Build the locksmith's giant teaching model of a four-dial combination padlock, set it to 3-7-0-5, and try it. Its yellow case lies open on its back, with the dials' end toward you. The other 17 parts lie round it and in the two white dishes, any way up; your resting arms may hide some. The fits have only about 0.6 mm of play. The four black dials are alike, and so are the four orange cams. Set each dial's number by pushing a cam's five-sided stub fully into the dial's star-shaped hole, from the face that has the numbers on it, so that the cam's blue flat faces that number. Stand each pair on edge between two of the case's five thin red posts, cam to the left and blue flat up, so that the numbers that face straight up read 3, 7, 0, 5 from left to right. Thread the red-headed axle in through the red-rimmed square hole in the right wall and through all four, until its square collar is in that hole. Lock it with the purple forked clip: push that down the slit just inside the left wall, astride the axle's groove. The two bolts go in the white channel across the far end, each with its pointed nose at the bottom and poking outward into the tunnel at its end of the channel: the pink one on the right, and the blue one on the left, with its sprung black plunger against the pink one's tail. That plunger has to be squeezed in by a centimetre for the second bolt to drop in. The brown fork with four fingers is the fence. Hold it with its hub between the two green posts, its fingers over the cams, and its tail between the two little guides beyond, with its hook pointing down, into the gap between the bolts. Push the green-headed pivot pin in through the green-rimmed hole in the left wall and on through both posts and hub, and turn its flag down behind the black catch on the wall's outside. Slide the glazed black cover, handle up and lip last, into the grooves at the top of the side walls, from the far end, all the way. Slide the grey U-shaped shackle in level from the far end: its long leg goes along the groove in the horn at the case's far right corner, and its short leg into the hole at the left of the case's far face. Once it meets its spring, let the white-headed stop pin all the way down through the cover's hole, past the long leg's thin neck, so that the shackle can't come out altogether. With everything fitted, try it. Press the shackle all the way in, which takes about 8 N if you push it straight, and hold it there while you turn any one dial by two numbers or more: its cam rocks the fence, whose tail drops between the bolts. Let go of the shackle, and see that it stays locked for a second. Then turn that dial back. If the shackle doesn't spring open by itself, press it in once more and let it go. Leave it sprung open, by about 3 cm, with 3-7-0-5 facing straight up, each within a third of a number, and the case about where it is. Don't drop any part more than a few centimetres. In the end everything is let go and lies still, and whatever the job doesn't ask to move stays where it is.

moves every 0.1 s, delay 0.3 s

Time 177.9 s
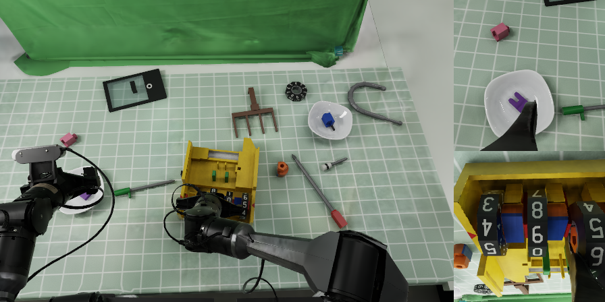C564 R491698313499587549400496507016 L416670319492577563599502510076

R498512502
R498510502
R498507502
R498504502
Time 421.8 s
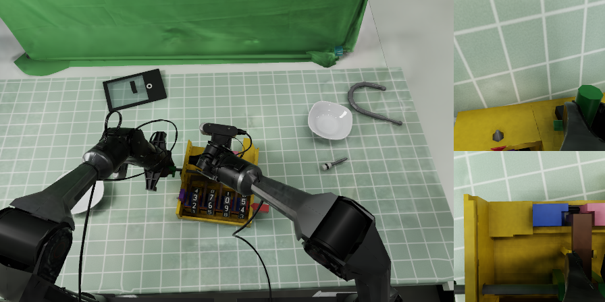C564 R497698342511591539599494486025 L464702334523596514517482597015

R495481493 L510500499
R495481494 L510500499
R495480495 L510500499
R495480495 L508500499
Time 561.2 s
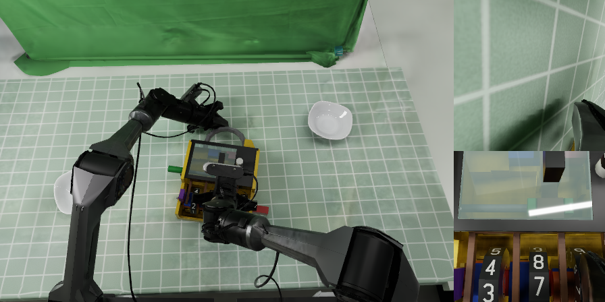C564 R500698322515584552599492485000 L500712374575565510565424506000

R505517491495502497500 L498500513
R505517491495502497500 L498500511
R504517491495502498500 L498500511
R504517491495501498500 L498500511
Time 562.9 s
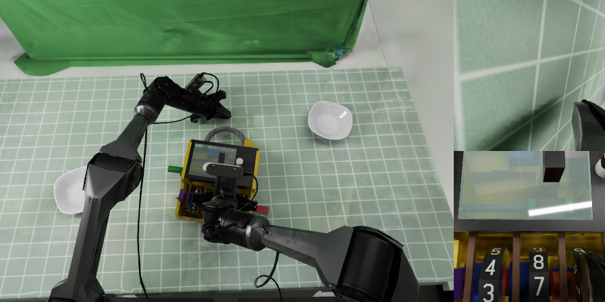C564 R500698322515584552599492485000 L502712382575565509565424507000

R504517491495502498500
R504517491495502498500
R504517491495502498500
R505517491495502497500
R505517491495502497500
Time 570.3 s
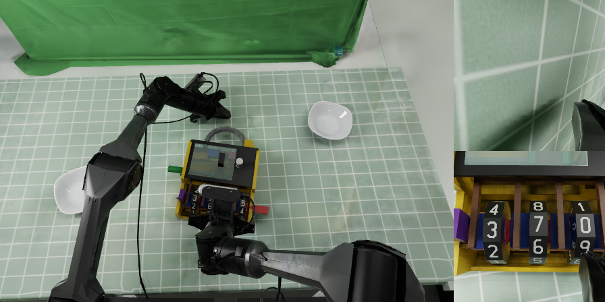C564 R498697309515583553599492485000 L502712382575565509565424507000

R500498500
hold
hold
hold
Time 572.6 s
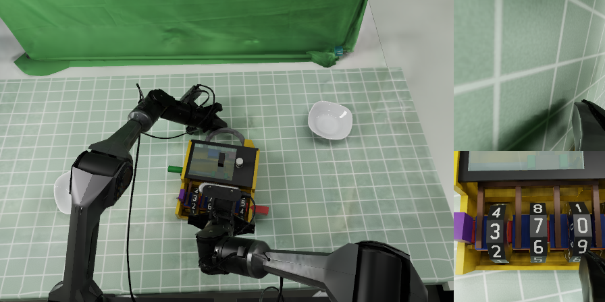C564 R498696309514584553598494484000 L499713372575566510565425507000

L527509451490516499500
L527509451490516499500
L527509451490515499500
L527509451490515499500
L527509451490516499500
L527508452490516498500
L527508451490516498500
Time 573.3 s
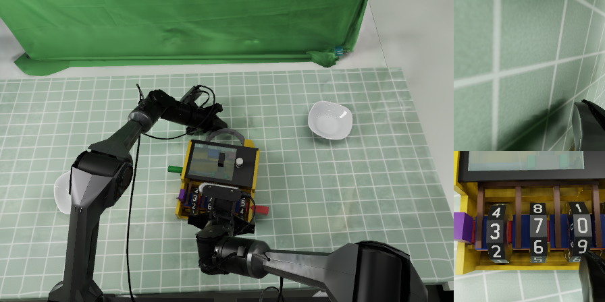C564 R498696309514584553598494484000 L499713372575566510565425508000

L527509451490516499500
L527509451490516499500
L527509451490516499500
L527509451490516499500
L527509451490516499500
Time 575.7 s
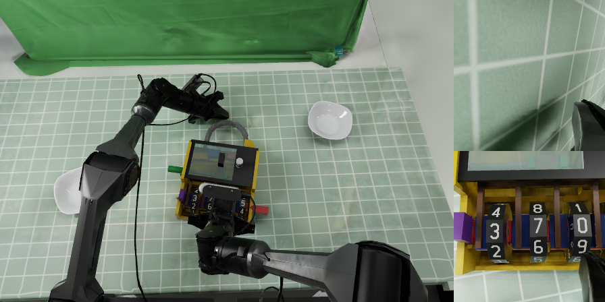C564 R498696309514584553598494484000 L501712382575565511564424507000

L502501500
L502501500
L502501500
L502500499
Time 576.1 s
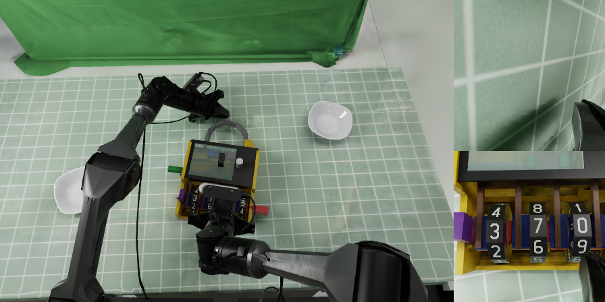C564 R498696309514584553598494484000 L501712382575565510565424507000

L502500499
L502500499
hold
hold
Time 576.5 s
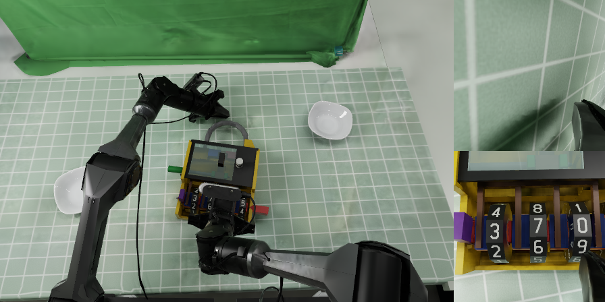C564 R498696309514584553598494484000 L501712382575565510565424507000

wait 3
R503490501 L497487500501499501500
R507480502500499499500 L495475500
R517475503501499499540 L486465501503498504540
R526474505502499498540 L478459501505497505540
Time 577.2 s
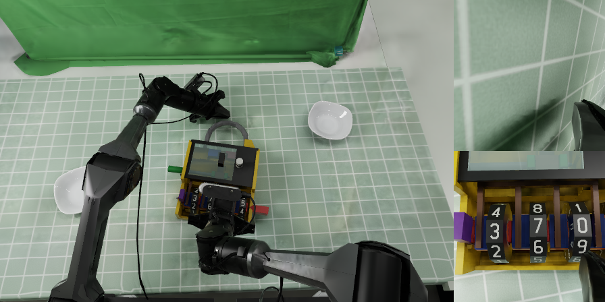C564 R498695309514584553598494484000 L501712382575565510565424507000

R529478507502500498539 L475462501505496506538
R536485508502500498520 L468467500505495507518
R540488509502499498507 L463471500506494508505
R543489510502499498500 L459472498506494509500
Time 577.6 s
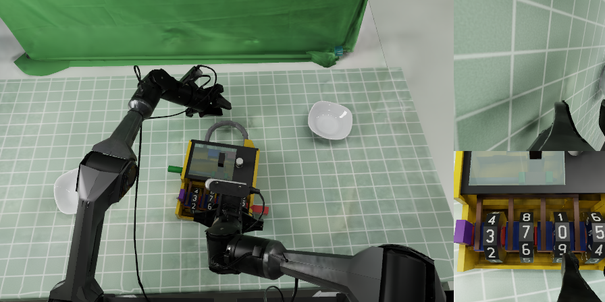C564 R503688309513583554599494485037 L498702382572568513568427505038

R528492508502498499500 L470479501506495507500
R528491509503498499500 L470479499506495507500
R532490509503497499500 L467478496507494508500
R539489511504498498500 L462475493507494509500
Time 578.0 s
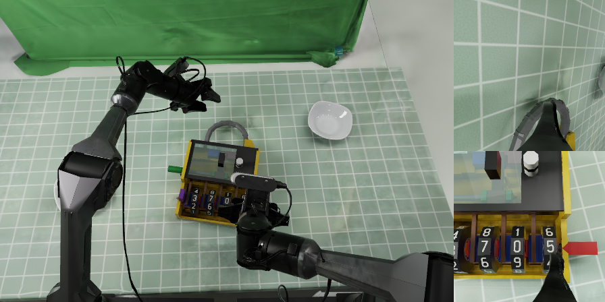C564 R517683311515582555598493484050 L487692380565573519574433504049

R528492509503498498500 L469479497506495506500
R528491509503498499500 L468480495507495507500
R532490509503497499500 L466480491507495508500
R539488510503497499500 L462478487507495509500
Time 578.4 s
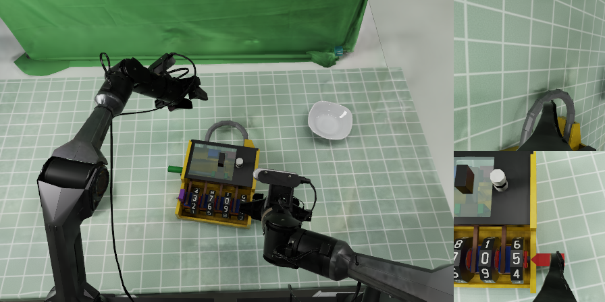C564 R527681313515581557599493485050 L479687378559577525579439504049

R527492508502498499500 L470482492506496507500
R527492507502498499500 L470483490506496507500
R531491507502498499500 L467484486507496508500
R538489508502498499500 L462482482507495509500
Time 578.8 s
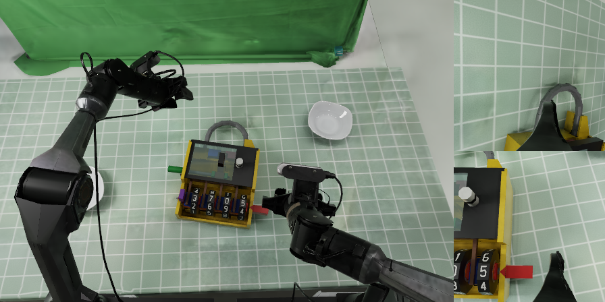C564 R540677315516579559599492485050 L469680374550580532584446504049

R527492506502498499500 L470485488507496507500
R527492506502497499500 L470486486507496508500
R531491507502497499500 L469487482507496509500
R537489509503497499500 L464486477507496510500
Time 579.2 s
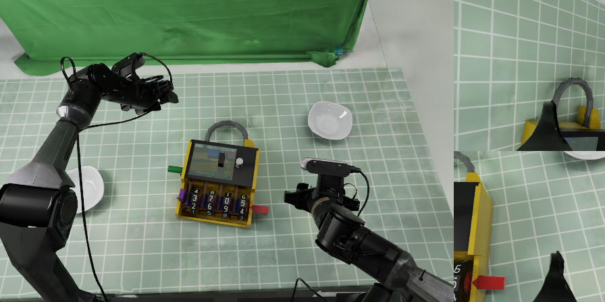C564 R551674317516578561599491486050 L460675368543582537588452504049

R526492507502497499500 L471488484506497507500
R526492507502497499500 L471490483506497508500
R531490508502497499500 L470491479506496509500
R537488509503497499500 L466490473507496510500
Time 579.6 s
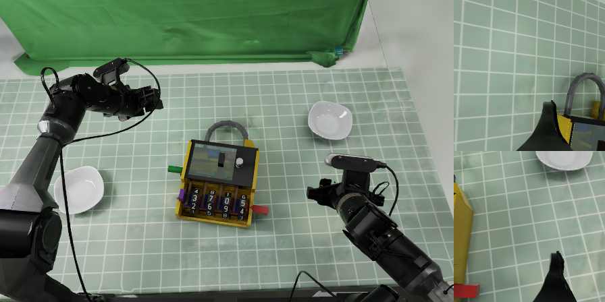C564 R562671319516577562599490486050 L451671361534584543592460504049

R525490507503497499500 L473491481506497507500
R520489508504497499500 L473493480506497508500
R520488509504498500500 L472495476506497509500
R524487510504498500500 L468495470506496510500
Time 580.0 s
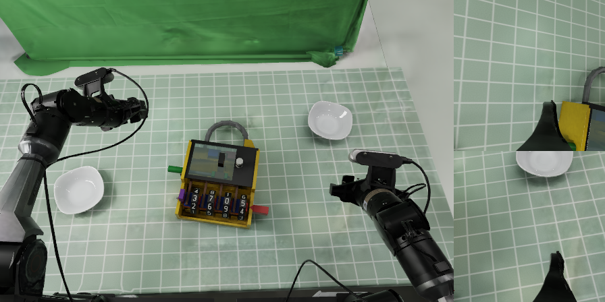C564 R572670320516577562599490487050 L444669354527584547594467504049

R516487510505498500500 L475495479506497508500
R507489509504498500500 L476497478506497508500
R503491508504499499500 L474499475506497510500
R502492507503500499500 L470500469506497511500
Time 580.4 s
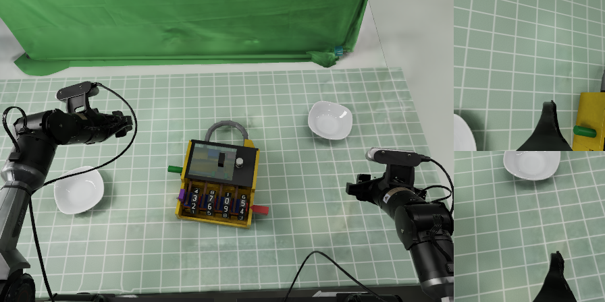C564 R579669320515576563599490489050 L435667345518584552597476506049

R501493507503500500500 L477500478505497508500
R501493507503500500500 L478502477505497509500
R501494506 L479503475506498509500
R501497504 L478504474506498509500
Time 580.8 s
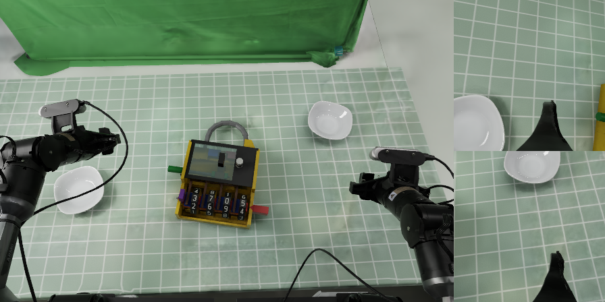C564 R579668321514576564599490489050 L428667335508583555599485507049

R501499502 L480503478505498508500
L486501487504498506500
L488501489504498505500
L489501490504498505500
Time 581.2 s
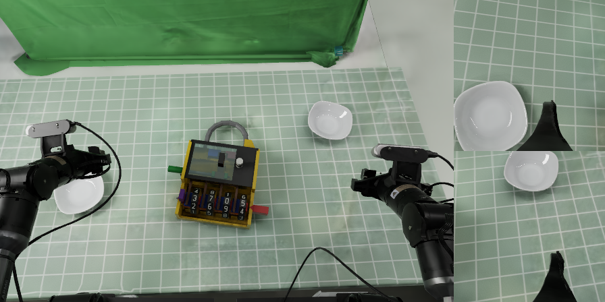C564 R580666322515574566599490489050 L423668328502581558599492508049

L489502490503498504500
L490501492503498504500
L491501494503498503500
L492501494503499503500
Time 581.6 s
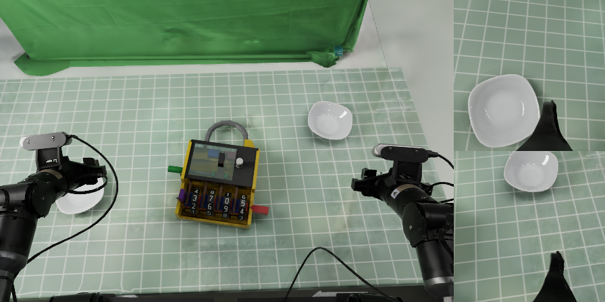C564 R580666322515574566599490489050 L419669323496580560600498508049

L492501494503499503500
L492501494503499503500
L493500496503499503500
L495499499502499502500
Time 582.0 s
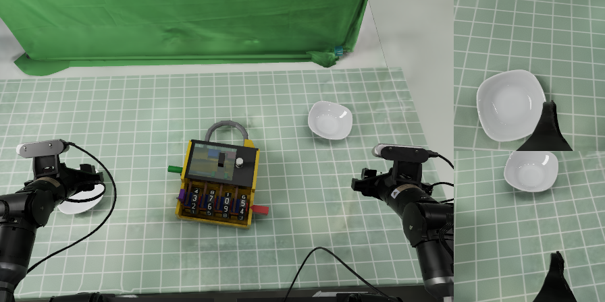C564 R580666322515574566599490489050 L418670321494579561600500509049

L496499501
L497499501
L497499501
L497499501
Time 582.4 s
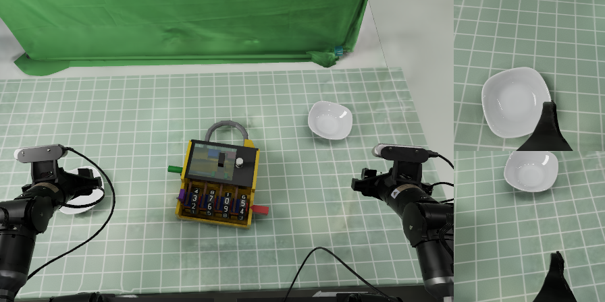C564 R580666322515574566599490489050 L417670319493579562600502509049

L497499501
L498499501
hold
hold
hold
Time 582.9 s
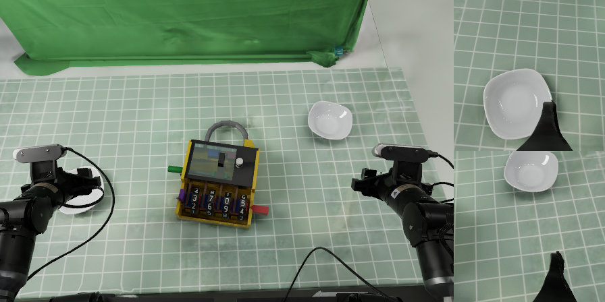C564 R580666322515574566599490489050 L416670319492578562599502510049

hold
hold
hold
hold
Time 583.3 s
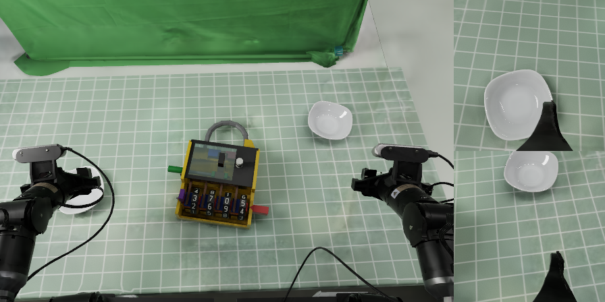C564 R580666322515574566599490489050 L416670319492578563599503510049

hold
hold
hold
hold
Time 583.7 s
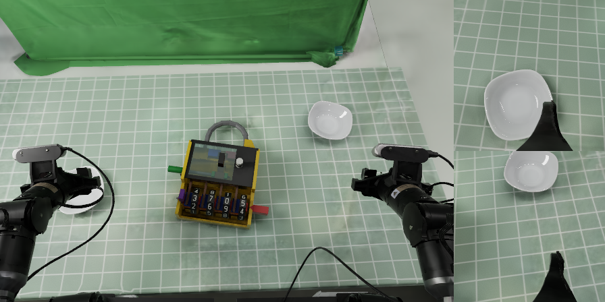C564 R580666322515574566599490489050 L416670319492578563599503510049

hold
hold
hold
hold
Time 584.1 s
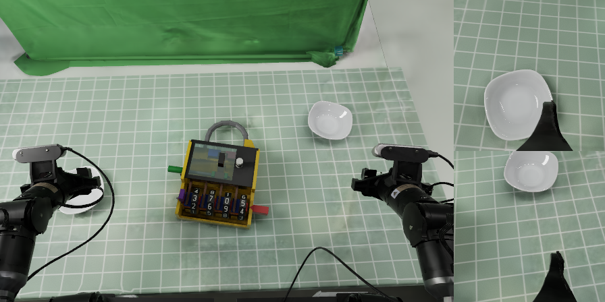C564 R580666322515574566599490489050 L416670319492578563599503510049

done
